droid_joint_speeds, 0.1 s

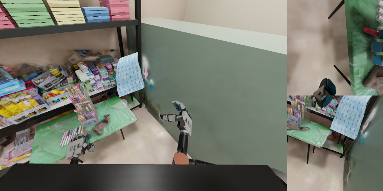R joints 114 -99 12 64 -66 -95 -27, 532 -169 320, 40 72 -57, -63 66 40, 140, tips -102 -33 150, -162 -198 129, -134 -218 126, -104 -235 124. L joints -81 -69 -41 55 -82 70 -156, 424 427 29, 6 -16 -99, 61 79 -9, 115, tips -103 46 144, -137 174 141, -106 188 141, -89 225 131. Torso joints 431. Base. Camera 127 -2 885, 73 0 -69, 0 -100 1

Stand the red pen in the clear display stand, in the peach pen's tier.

[0.00, 0.00, 0.00, 0.00, 0.00, 0.00, 0.00, 0.00, 0.000, 0.000, 0.000, 0.000, 0.000, 0.000, 0.000, 0.000, 0.000, 0.000, 0.000, 0.000, 0.06, 0.02, 0.02, 0.10, -0.02, 0.04, 0.06, 0.22, 0.000, 0.000, 0.000, 0.011, -0.017, 0.004, 0.000, 0.000, 0.000, 0.017, -0.029, 0.012, 0.000, 0.000, 0.000, 0.00]
